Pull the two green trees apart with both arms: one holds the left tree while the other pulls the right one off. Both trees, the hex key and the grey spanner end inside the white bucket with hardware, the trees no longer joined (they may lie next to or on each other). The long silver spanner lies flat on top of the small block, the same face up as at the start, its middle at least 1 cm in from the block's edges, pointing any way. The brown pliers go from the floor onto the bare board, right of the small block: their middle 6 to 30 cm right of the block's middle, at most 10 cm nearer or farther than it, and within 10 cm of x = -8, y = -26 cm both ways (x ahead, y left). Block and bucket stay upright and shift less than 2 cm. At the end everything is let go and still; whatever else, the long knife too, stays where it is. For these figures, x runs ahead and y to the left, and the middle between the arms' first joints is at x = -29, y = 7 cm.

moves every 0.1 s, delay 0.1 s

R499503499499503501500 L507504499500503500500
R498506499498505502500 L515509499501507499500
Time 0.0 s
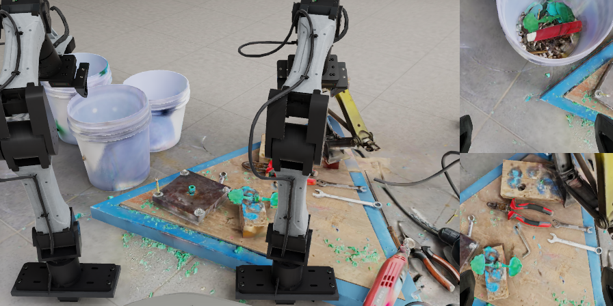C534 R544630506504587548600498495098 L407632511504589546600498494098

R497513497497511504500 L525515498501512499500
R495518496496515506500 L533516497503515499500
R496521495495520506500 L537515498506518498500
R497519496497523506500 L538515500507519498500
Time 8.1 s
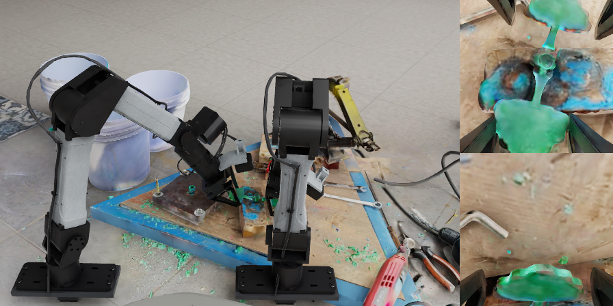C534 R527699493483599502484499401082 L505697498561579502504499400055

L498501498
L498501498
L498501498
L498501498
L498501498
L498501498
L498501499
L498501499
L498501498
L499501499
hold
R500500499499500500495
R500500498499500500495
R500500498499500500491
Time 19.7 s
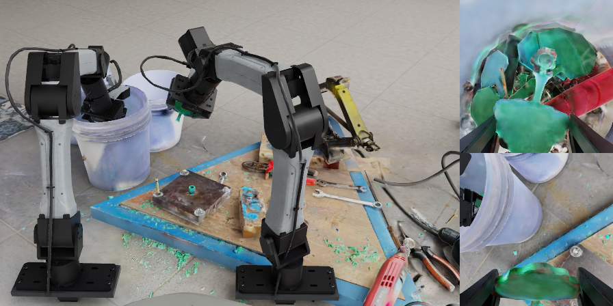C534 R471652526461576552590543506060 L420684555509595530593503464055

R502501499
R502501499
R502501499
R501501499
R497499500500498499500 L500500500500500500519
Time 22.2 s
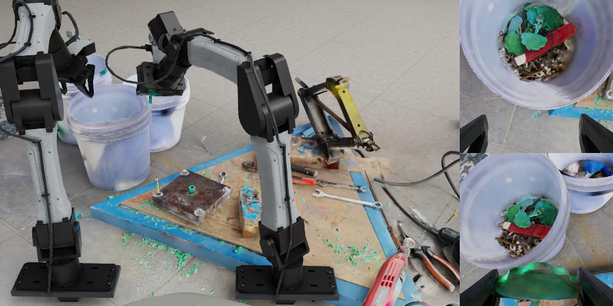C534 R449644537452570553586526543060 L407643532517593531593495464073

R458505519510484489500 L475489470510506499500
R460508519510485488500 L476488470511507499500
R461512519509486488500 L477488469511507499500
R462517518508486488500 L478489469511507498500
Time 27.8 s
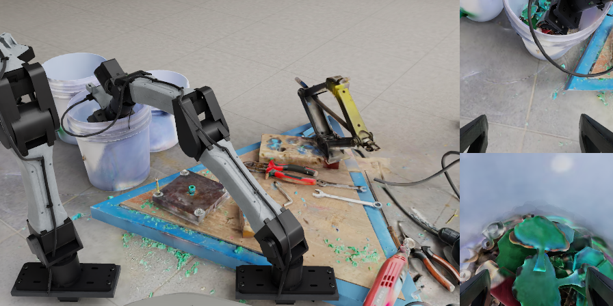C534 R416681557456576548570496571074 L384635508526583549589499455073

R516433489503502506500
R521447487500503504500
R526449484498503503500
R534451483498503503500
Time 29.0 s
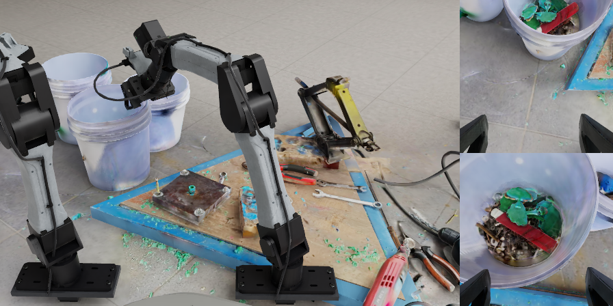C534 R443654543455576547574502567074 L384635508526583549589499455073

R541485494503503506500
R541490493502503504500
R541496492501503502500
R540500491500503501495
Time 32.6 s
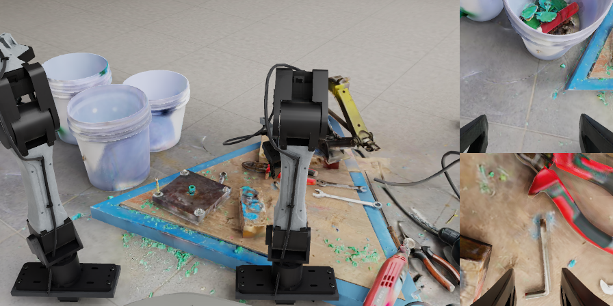C534 R533692514491597521593501536036 L384635508526583549589499455073

R509507492497501498500
R506506492
R505505493
R505505493
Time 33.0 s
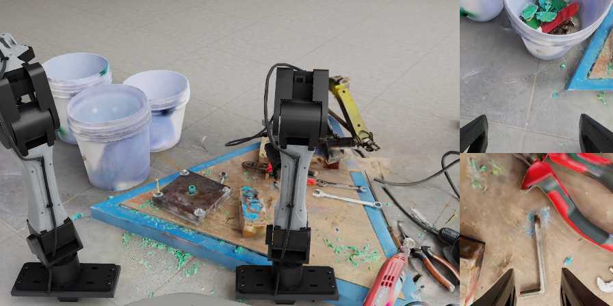C534 R534693514492598520594501535036 L384635508526583549589499455073

R505505493
R504505493
R502503495
R501501497
hold
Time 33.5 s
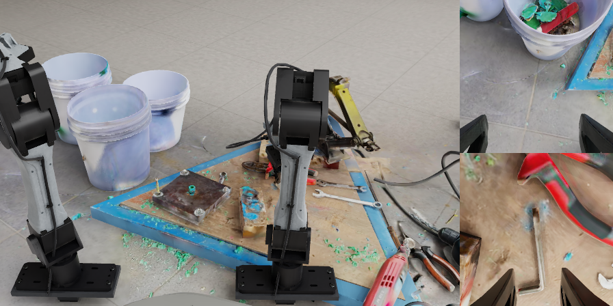C534 R535694512492598518594501535036 L384635508526583549589499455073

hold
R499509499
R499519499
R498528501
R498530505
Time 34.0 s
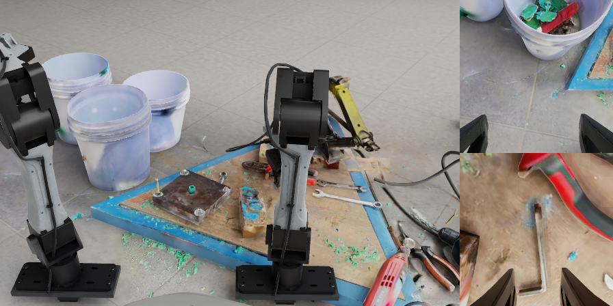C534 R535697510492598516594502535036 L384635508526583549589499455073

R499523510504500500500
R499516512505500500500
R499507512505500500500
R499503511505500500500
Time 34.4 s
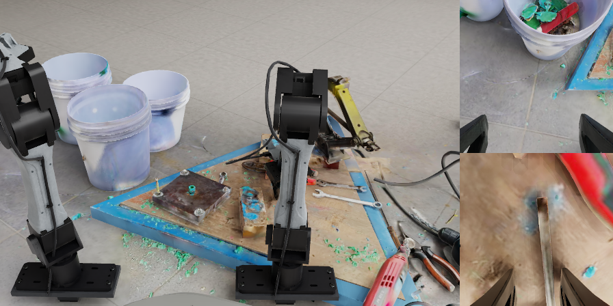C534 R535705509492599514594503535036 L384635508526583549589499455073

R499503511505500500500
R499503511505500500500
R499503510504500500491
R499503508503500500491
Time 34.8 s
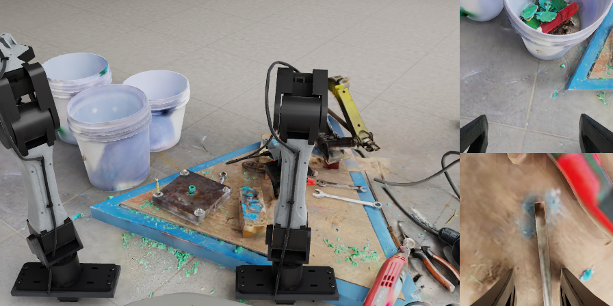C534 R535705510492598516594502535036 L384635508526583549589499455073

R499503506502500500482
R498503504501500501483
R497503502501500501485
R498502501500500501489
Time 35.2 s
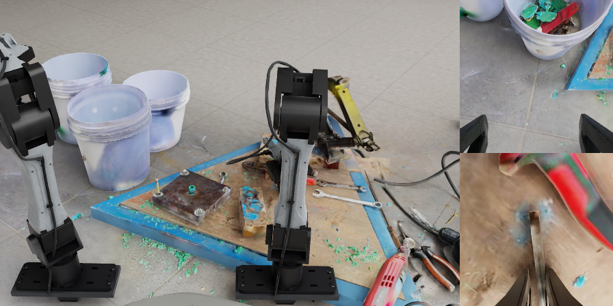C534 R535705512493598518594500535014 L384635508526583549589499455073

R498503501500500501490
R499503501500501501494
R498503501500501501494
R499496501500500501494
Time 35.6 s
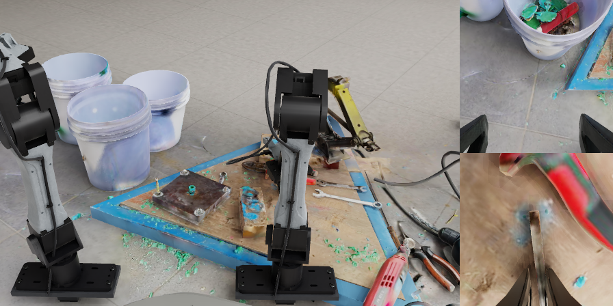C534 R535705512493598518594500535014 L384635508526583549589499455073

R499489500
R499475499
R499460497
R500454498
R500452499
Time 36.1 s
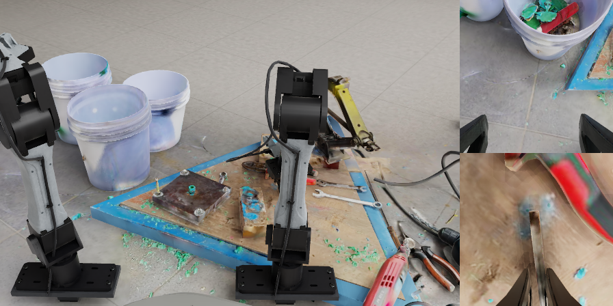C534 R535702511493598516594501535014 L384635508526583549589499455073

R499465497
R499478495
R499484495
R500484499
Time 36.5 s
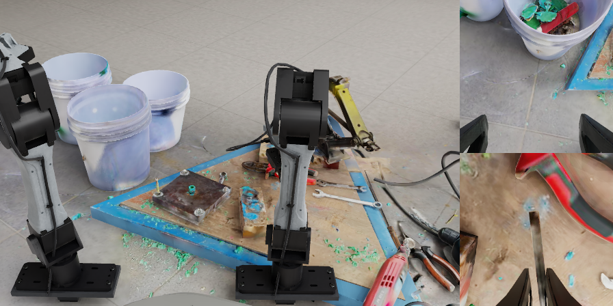C534 R535695511493598517594500535014 L384635508526583549589499455073

R500484501
R500484502
R500485503503500500490
R499489502
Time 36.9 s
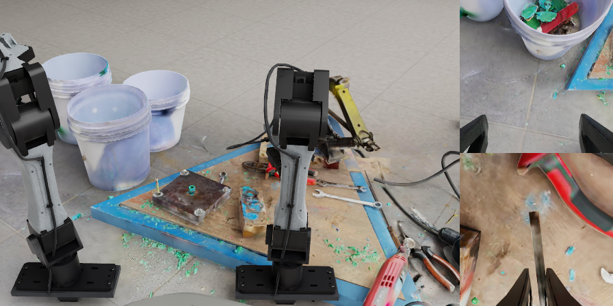C534 R535694511493598517594501535014 L384635508526583549589499455073

R499495501
hold
hold
hold
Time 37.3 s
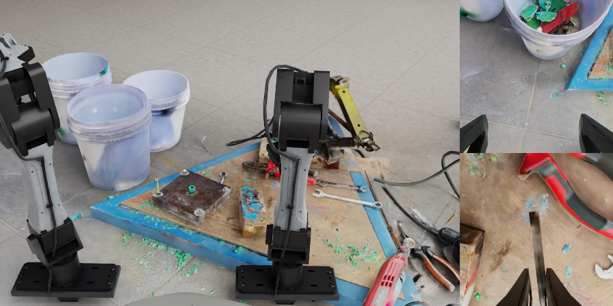C534 R535691511493598518594500535014 L384635508526583549589499455073

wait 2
R492495504502499501490
R483490507504498502490
R465478512507496505490
R451468516510495507490
R442459520512495509490
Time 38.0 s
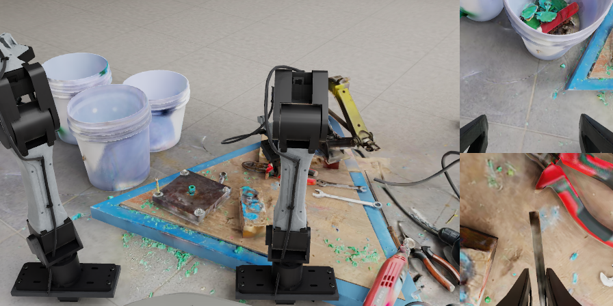C534 R531690513491598520593500538014 L384635508526583549589499455073

R440457520512496510490
R440459519511496511490
R441461518510497511490
R441461519510497510490
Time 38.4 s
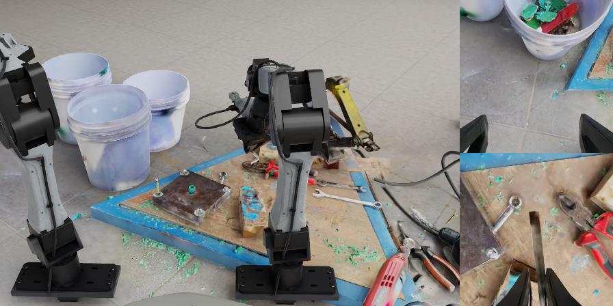C534 R510675521480592533588502548014 L384635508526583549589499455073

R440460521511497510490
R440462522511496510490
R440466524510496510490
R445469524510497510490
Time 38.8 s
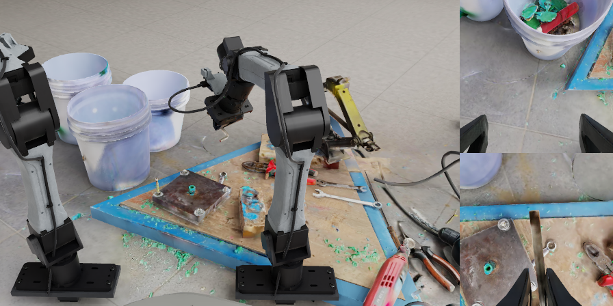C534 R491661526469585542583503555014 L384635508526583549589499455073

R449470524510497509490
R455473522510498508490
R458475522509498508490
R459479522509498507490
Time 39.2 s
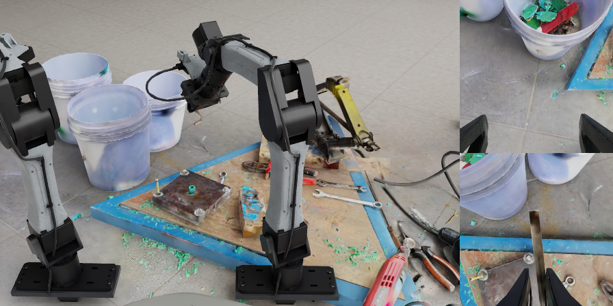C534 R476652531460579546579505560014 L384635508526583549589499455073

R458481522508499506490
R456484522508499505490
R455485522508499504490
R455489522507500502490
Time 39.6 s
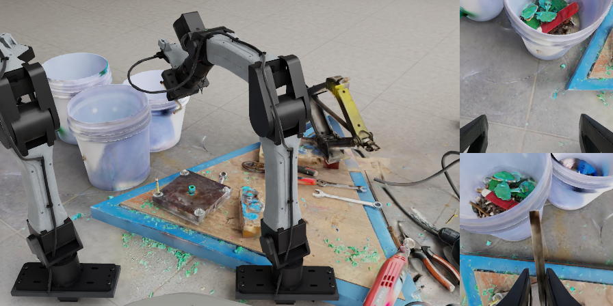C534 R463646535454574548576505565014 L384635508526583549589499455073

R456492522507500501490
R456496521506501500490
R457501518505501499490
R458504518504501498490
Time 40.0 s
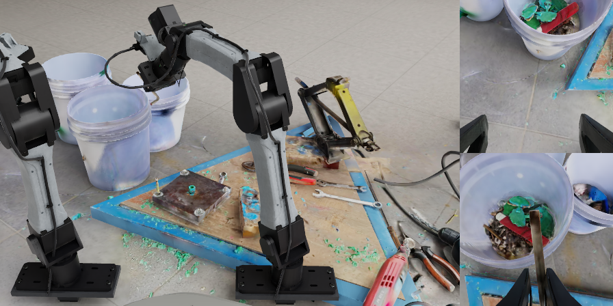C534 R450643540451571550573503568014 L384635508526583549589499455073

R459506517503501498490
R460511518503502497490
R461515518502502497490
R465524519502502496490
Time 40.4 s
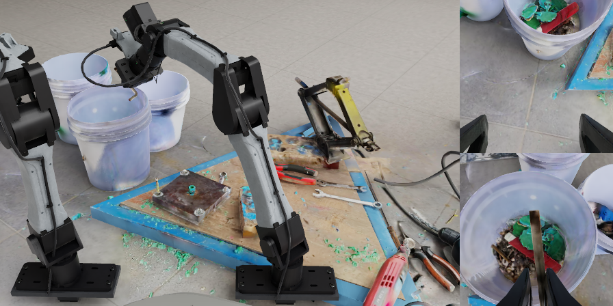C534 R434642545449569551571499571014 L384635508526583549589499455073

R468531519502502496490
R475540520501502496490
R479543520502502497490
R481543521503502498490
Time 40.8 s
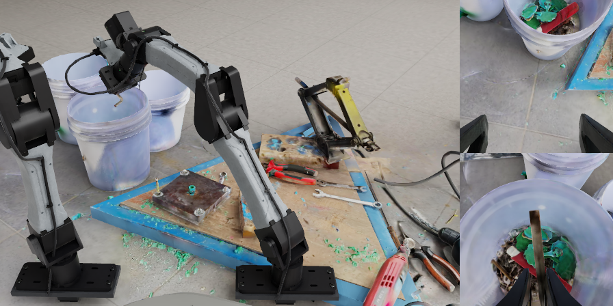C534 R425651549451571550570497572014 L384635508526583549589499455073

R481541523505502499490
R479543524505502499490
R479547524505501499490
R483537519504501499490
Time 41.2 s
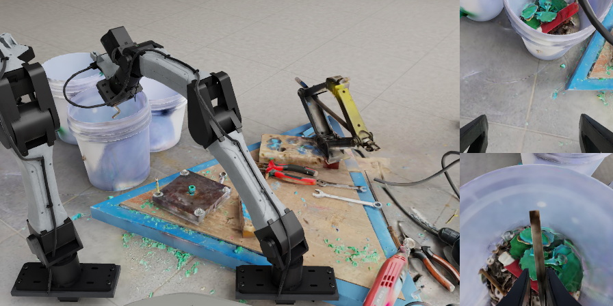C534 R421660553452572551570496571014 L384635508526583549589499455073

R484528518506501500490
R485517517507501501490
R484513518508500502490
R484514517507500502490
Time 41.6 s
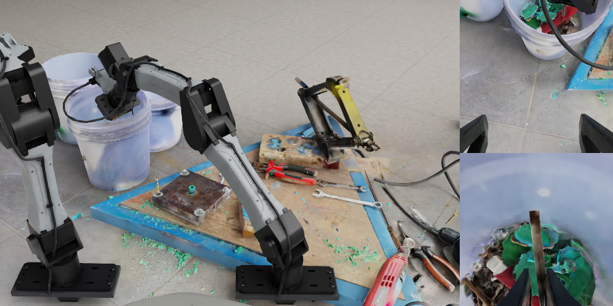C534 R419672557454574550570495571014 L384635508526583549589499455073

R488513514506501501490
R489514512505501500490
R490511511505501500490
R490511511505501501490
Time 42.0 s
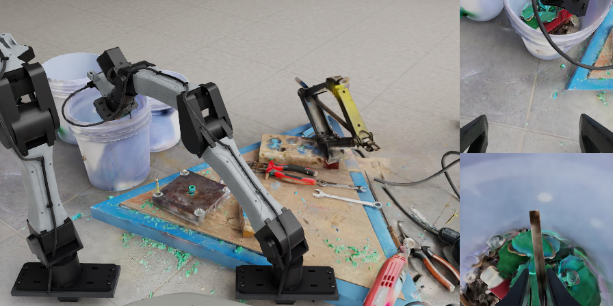C534 R417675559454573551570495571014 L384635508526583549589499455073

R491513510505501500490
R491515510504501500490
R491517510504501500490
R491515509504501500490
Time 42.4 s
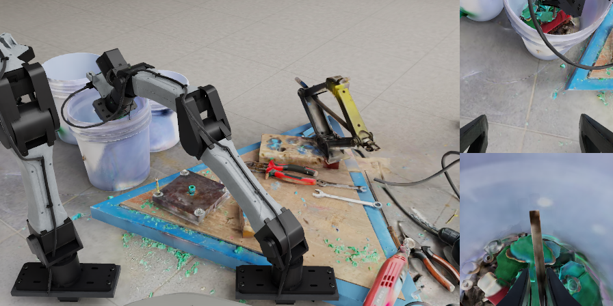C534 R416676560453572551570494571014 L384635508526583549589499455073

R493511508504501500490
R493507508505501500490
R493505508505501500490
R493505507505501500490
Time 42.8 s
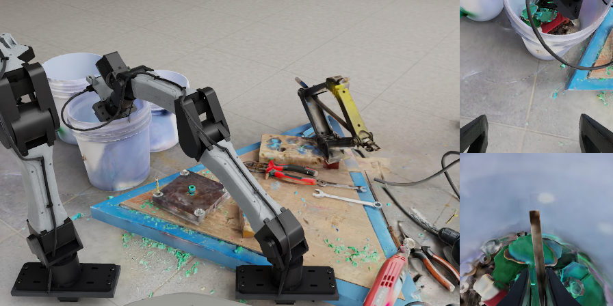C534 R415679561454573551570494571014 L384635508526583549589499455073

R493506507504501500490
R495508505503500500490
R497506504
R499501503
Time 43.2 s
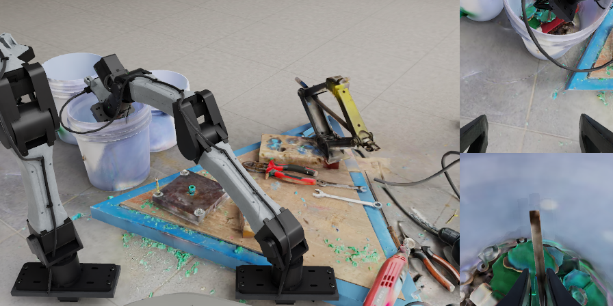C534 R414680562454571553570492571014 L384635508526583549589499455073

R501502501
R502504500
R502504499
R502502499
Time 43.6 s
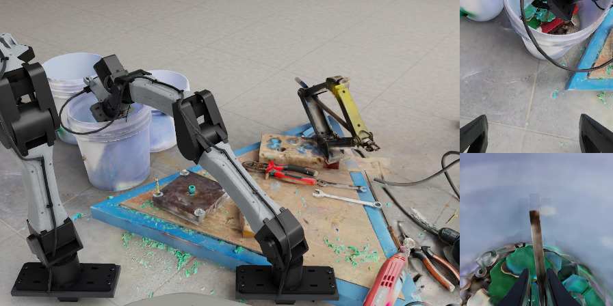C534 R413680563454570554570491571014 L384635508526583549589499455073

hold
hold
hold
R501500499500500500518
R501500499500500500518
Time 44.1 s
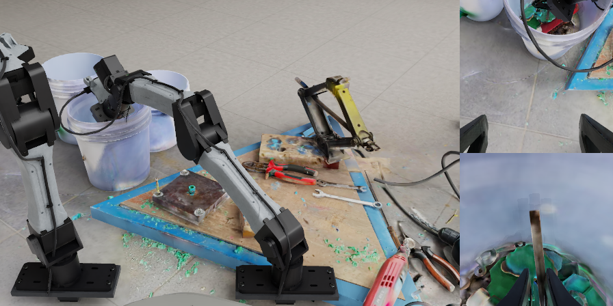C534 R413680563454570554570491571014 L384635508526583549589499455073

R502500499499500500515
R500491500
R499488501
R499488500
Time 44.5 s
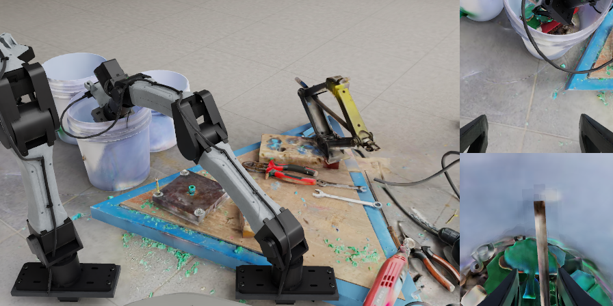C534 R414683562455572553570491571030 L384635508526583549589499455073

R502479497
R506470493
R513454486500501502500
R518442480
R521437477499501503500
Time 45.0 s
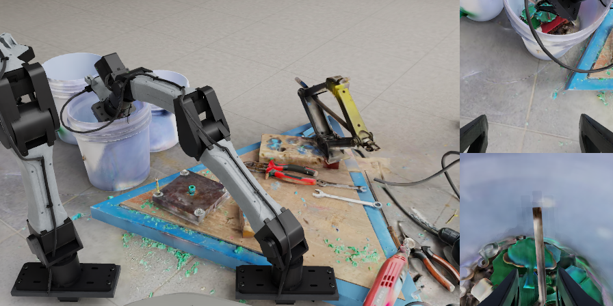C534 R415676560454571554570491571030 L384635508526583549589499455073

R522440476498502503500
R524451475495502501500
R525461474494502500500
R531474477494501498500
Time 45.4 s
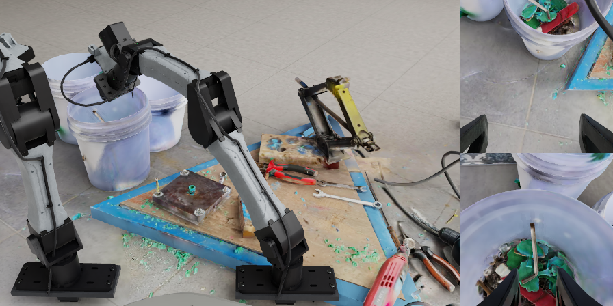C534 R421653554452567556571492570030 L384635508526583549589499455073

R535478479495499498500
R542487484497498497500
R547495491499497496500
R547504495501495496500
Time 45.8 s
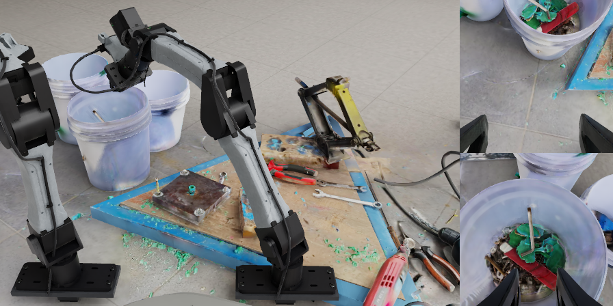C534 R429645548452569554571493571030 L384635508526583549589499455073

R543507498503493496500
R539507498505492497500
R537504499505491497500
R536504498504491496500
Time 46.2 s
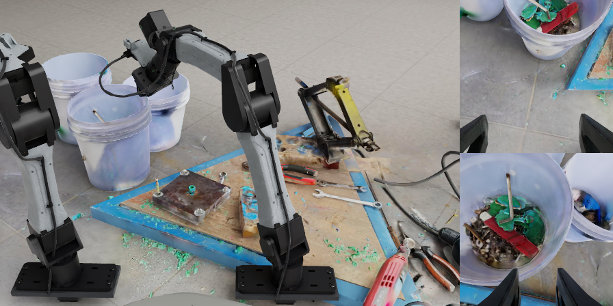C534 R448648546456573552568489573030 L384635508526583549589499455073

R536504498503491496500
R537510495501491494500
R538514493499491493500
R538517491498491491500
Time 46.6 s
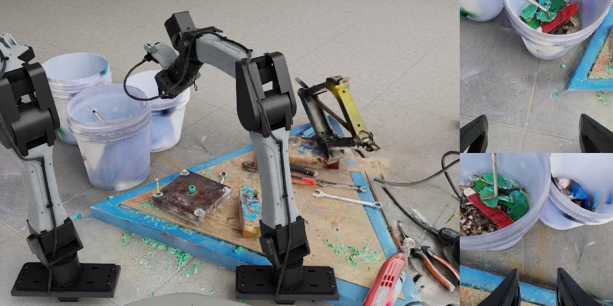C534 R461649546457574551563484576030 L384635508526583549589499455073

R540520488495491490500
R540523485493491488500
R541525484491492487500
R541527482490492487500
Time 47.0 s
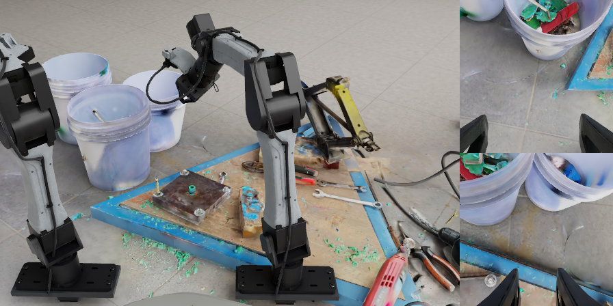C534 R474653545462579548557479579030 L384635508526583549589499455073

R542529480489492486500
R542529479488492486500
R542528479488492486500
R543527479488492486500
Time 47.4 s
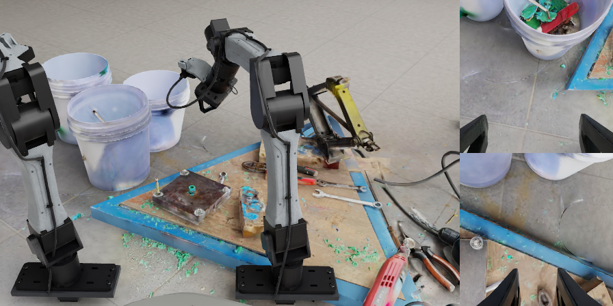C534 R485658543469585542552478583030 L384635508526583549589499455073

R545529479487493485500
R546530479487493485500
R546531479487493484500
R546534478486493484500
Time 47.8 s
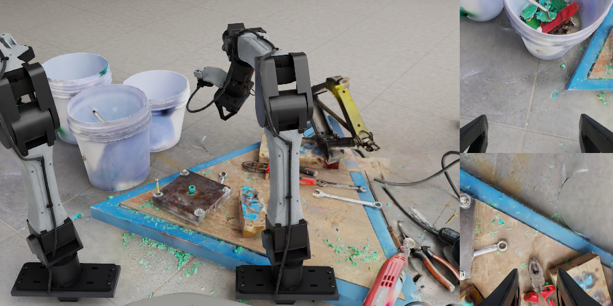C534 R498662540477591535545478587030 L384635508526583549589499455073

R546534478486493484500
R546534479485494484505
R546535479485494484505
R545536479485494484500
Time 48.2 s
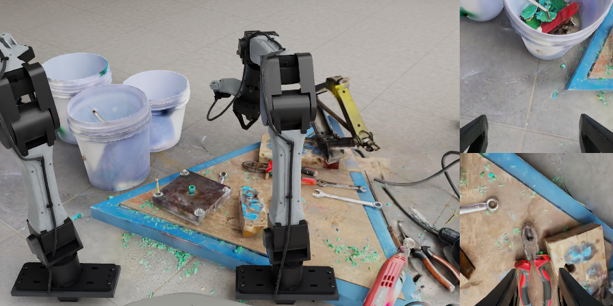C534 R513668537490596527537478590033 L384635508526583549589499455073

R546538478483493484500
R546538478483493484500
R546537479483494485500
R546537477483494485500
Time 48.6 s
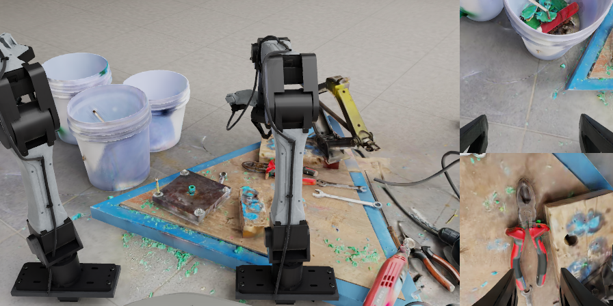C534 R525673535500598521532480593034 L384635508526583549589499455073

R545535478483494485500
R545535478484493485500
R545534479484493485500
R546533480484493485500
